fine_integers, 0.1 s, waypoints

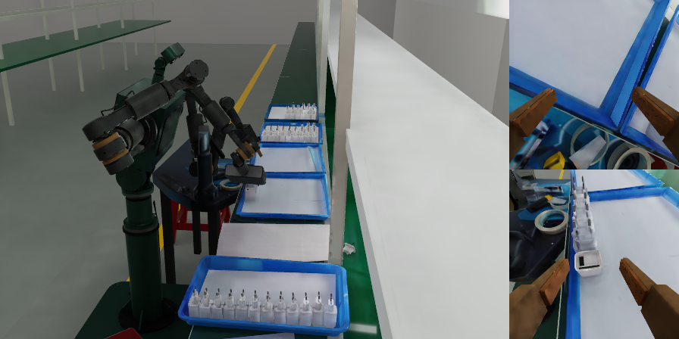R 374 55 85, 9 78 -62, 99 -11 0, 48. L 356 431 81, 50 3 -86, 51 -82 27, 72. Camera 591 -1836 836, -10 93 -34, 99 11 0
37401,5466,8524,-17933,-16021,-8673,4832,35634,43065,8060,27769,8853,7625,7200

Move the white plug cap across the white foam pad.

40661,3857,8597,-17888,-16005,-8715,4758,35678,43038,8109,27753,8850,7640,7200
